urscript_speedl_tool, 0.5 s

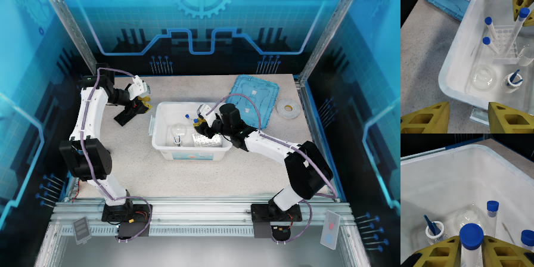R -17 777 493, -80 42 43, 47 -1 88, 14. L -212 700 539, 71 66 26, 28 8 -96, 30. Camera 959, 0 87 50, 100 0 0

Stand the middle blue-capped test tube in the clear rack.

speedl(in_tool([0.000, 0.000, 0.000, 0.00, 0.00, 0.00]), a=5) # right
rq_move(233) # right
speedl(in_tool([-0.001, 0.000, 0.001, 0.00, 0.00, 0.00]), a=5) # left
rq_move(174) # left
